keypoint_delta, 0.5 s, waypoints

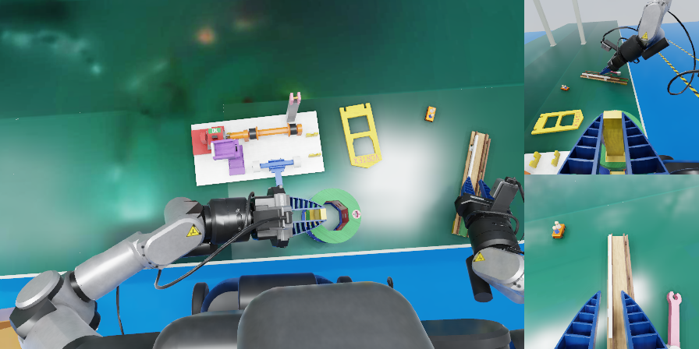R 537 1010 131, 20 63 75, 97 0 -26, 26. L 116 836 44, 96 26 7, 7 1 -100, 22. Camera 1071, 0 99 15, 100 0 0

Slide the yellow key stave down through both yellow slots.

R500500500496500501504500499 L501512500497499520501500477
